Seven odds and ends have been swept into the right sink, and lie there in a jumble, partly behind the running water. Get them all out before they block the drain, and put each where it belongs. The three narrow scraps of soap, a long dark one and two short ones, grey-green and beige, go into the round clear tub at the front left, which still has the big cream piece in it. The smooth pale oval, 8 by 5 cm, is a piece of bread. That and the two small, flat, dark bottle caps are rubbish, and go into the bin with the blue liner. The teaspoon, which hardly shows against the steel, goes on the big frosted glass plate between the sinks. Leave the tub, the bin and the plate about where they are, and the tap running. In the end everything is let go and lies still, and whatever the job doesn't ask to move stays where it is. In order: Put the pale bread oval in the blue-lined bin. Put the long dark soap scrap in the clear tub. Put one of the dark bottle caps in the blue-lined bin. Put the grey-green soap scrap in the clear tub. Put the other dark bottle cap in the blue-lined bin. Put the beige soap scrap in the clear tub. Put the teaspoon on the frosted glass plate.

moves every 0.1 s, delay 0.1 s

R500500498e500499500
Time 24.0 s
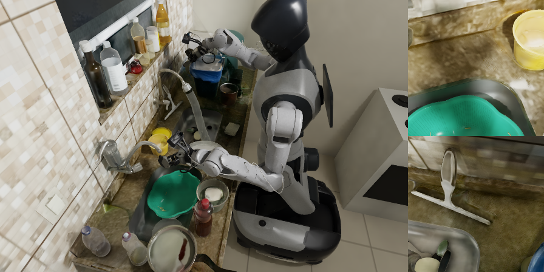C545 R470669573418557506508501600121e576679601 L459697425416528546548502587121e576723410

R499499494502498500500e500496501
R499498487504496501500e500492503
R499498482505494502500e501488504
R500500478507492501500e502485506
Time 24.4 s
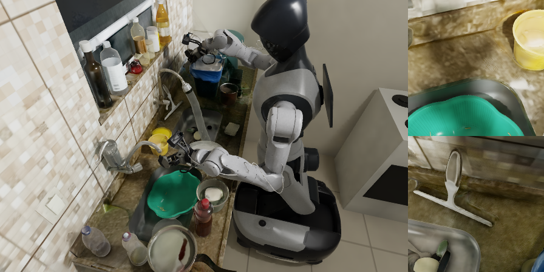C545 R469668570418557504504498600121e576676602 L459697425416528546548502587121e576723410

R502502476508491500500e503481506
R504505474508491500500e504479507
R506509475508491500500e506478508
R508514477508490499500e508477508
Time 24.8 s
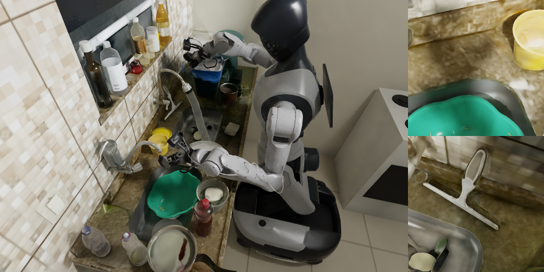C545 R470670559417556499491488599121e577669604 L459697425416528546548502587121e576723410

R511518480508491498500e510476508
R514523484507492497500e512475508
R516526488505493496500e515476507
R518529493503494496500e517478507
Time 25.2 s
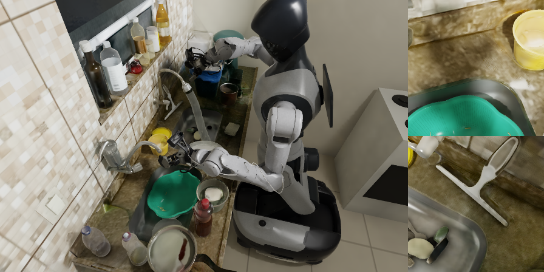C545 R475679550419559493478480595121e581660607 L459697425416528546548502587121e576723410

R520530497502495495500e519480506
R523532501500497494500e519482506
R523530503498499494500e520484505
R524529504497500494500e520486504
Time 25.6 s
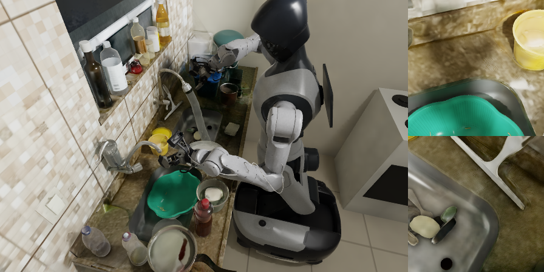C545 R483691548425565488470482594121e588653609 L459697425416528546548502587121e576723410

R524526504496500495500e520489504
R523524504495501495500e519491503
R521521504495502495500e517494502
R519517503495502496500e515495502
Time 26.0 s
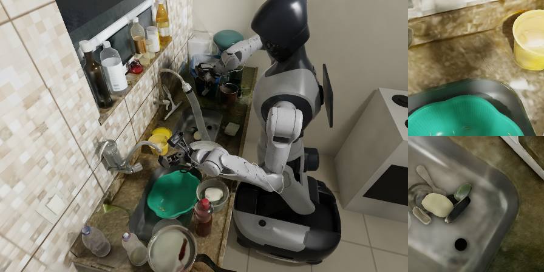C545 R492702549430569484469490595121e595649611 L459697425416528546548502587121e576723410

R516514502495502497500e514497502
R513511501495502497500e511498501
R510508500496502498500e508499501
R506505500e505499500
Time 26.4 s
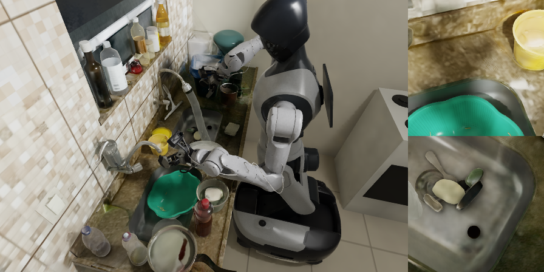C545 R498707549433571481472498596121e600647611 L459697425416528546548502587121e576723410

R503502501e503500500
hold
hold
hold
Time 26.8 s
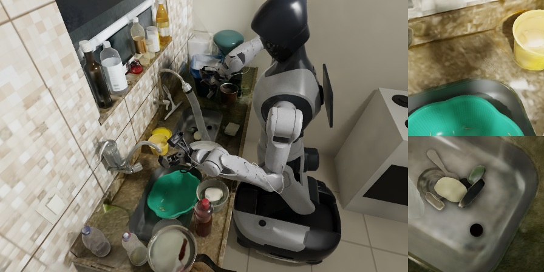C545 R499708549433571481472500596121e600647611 L459697425416528546548502587121e576723410

hold
R497511494502493497494
R494522489505486495494
R493529488507484494491
R495530488507483494494
R495530487506483494491
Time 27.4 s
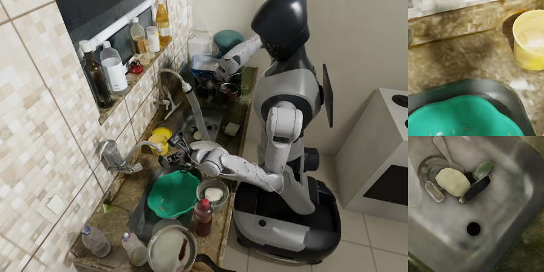C545 R497716545441576474455496589113e593645610 L459697425416528546548502587121e576723410

R495530488506484494494
R496530487507483495491
R496530486507483495494
R496529486506483494491
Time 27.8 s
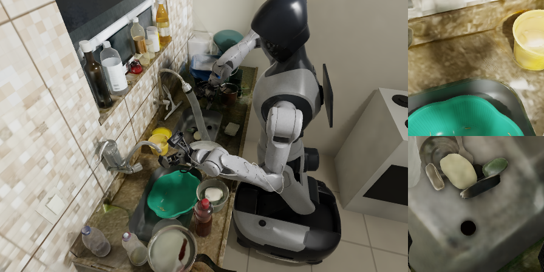C545 R495727540454583468434492575103e581643605 L459697425416528546548502587121e576723410

R496529486506483494494
R496529487507483495491
R497529486507483495494
R497529485506483495491
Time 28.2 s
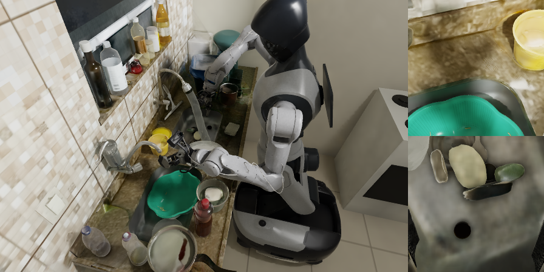C545 R494738535469589467417492556093e568643599 L459697425416528546548502587121e576723410

R496529485506483495494
R497528486506484495491
R497527486506485495493
R498524487505486495494
